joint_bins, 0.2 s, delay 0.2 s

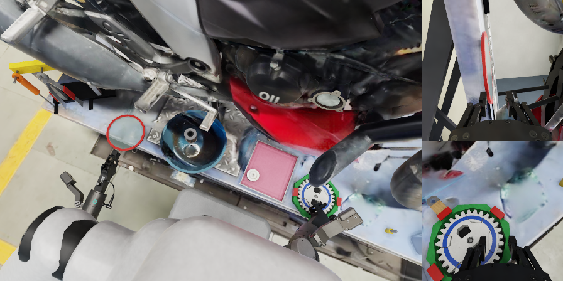R joints -42 12 -15 -124 31 14 -56, 276 -287 65, 63 -44 -64, -58 -82 -1, 34. L joints 45 28 3 -65 -120 2 -68, 191 441 16, 100 8 -2, 3 -10 99, 28. Camera 106 39 904, 28 12 -95, 38 -92 0

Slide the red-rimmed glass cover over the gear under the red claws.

128 128 128 128 128 128 128 119 125 127 129 132 128 130 126 97
